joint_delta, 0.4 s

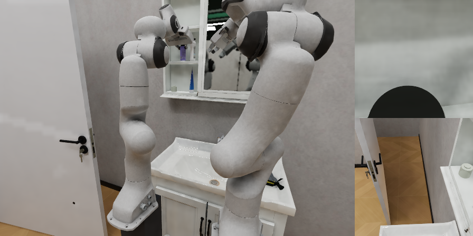R joints 52 -17 -31 -93 33 97 -21, 448 25 686, 2 70 -71, 100 -3 0, 66. L joints -37 2 47 -73 -17 118 65, 642 280 741, 72 -12 -69, -15 -99 1, 40. Camera -506 -207 567, 88 40 -26, 42 -91 0

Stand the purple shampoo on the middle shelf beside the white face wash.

R500500500500500500500499 L507507501502492504513495
